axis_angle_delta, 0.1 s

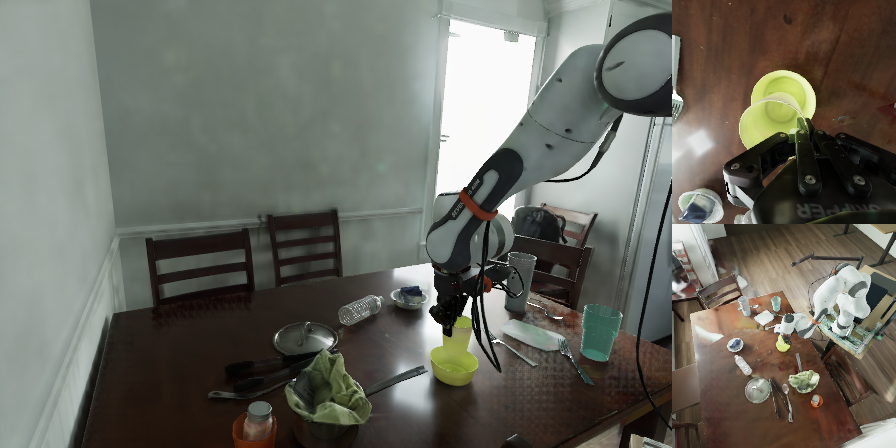R 463 -249 137, -2 -11 -99, 21 97 -11, 5. Camera 184 570 580, 60 -77 -22, -79 -62 3

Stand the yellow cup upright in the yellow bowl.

position: 0.0 -0.2 -0.1; rotation: 0.41 0.31 0.86 0.6; gripper: 0.0
